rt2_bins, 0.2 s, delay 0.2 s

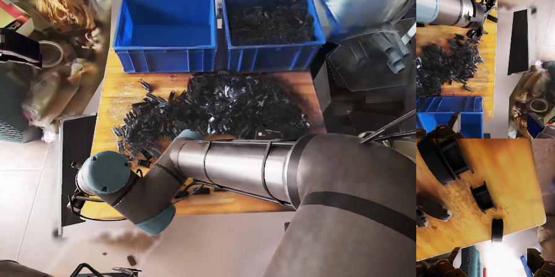R 301 375 50, 21 48 -85, -92 40 0, 88. L 380 364 429, 48 0 -87, 1 100 0, 87. Camera 69 66 753, 46 -3 -89, -3 -100 2

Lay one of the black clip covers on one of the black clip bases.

0 128 128 128 128 128 128 0 128 128 128 128 128 128 0
